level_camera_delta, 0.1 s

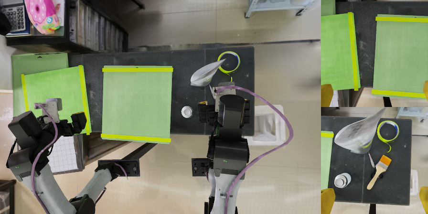R 47 746 -3, -3 88 47, 100 -1 7, 92. L -489 747 -46, -3 89 46, 100 0 7, 94. Camera 1055, -20 98 -2, 98 20 0

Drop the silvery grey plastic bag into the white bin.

R480508517504523498492
